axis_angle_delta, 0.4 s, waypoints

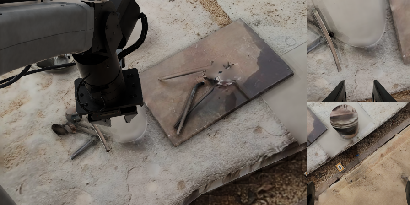R 274 -275 395, 44 -1 -90, -2 -100 1, 98. L 269 186 108, -5 3 -100, 33 -94 -4, 30. Camera -1 -3 701, 45 19 -87, 17 -98 -13

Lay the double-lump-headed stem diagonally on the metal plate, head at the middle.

right position: 0.0 0.0 0.0
left position: -2.9 3.5 -2.8; rotation: -0.07 -0.17 0.98 15.7; gripper: 3.0
